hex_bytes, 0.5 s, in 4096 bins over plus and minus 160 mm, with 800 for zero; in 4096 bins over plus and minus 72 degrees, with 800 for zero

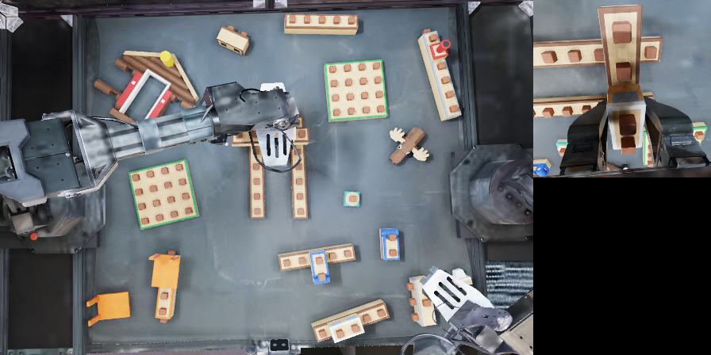R 311 717 -159, 0 100 1, 73 0 -69, 44. L 19 795 139, 0 100 -1, -4 1 100, 31. Camera 856, -1 100 7, 100 1 0

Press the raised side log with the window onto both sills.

8737E77DA8007F67F95047F9800785800800800FFF
